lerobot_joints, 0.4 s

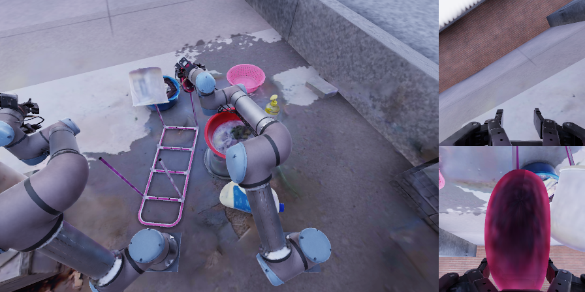R joints 114 -45 59 -173 -88 1, 826 210 538, 85 40 -35, -43 90 1, 77. L joints 132 -70 92 -184 -103 -142, 539 889 596, 84 45 -32, 25 -82 -52, 48. Camera -109 18 1215, 54 2 -84, 0 -100 -3
{"right_j1.pos": 113.7, "right_j2.pos": -45.2, "right_j3.pos": 59.2, "right_j4.pos": -173.4, "right_j5.pos": -88.2, "right_j6.pos": 1.0, "right_grip.pos": 88, "left_j1.pos": 131.7, "left_j2.pos": -69.7, "left_j3.pos": 91.7, "left_j4.pos": -183.6, "left_j5.pos": -103.3, "left_j6.pos": -142.1, "left_grip.pos": 55}

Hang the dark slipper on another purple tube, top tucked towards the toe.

{"right_j1.pos": 113.7, "right_j2.pos": -45.1, "right_j3.pos": 59.3, "right_j4.pos": -174.1, "right_j5.pos": -88.3, "right_j6.pos": 0.8, "right_grip.pos": 100, "left_j1.pos": 131.7, "left_j2.pos": -69.7, "left_j3.pos": 91.7, "left_j4.pos": -183.6, "left_j5.pos": -103.3, "left_j6.pos": -142.1, "left_grip.pos": 55}
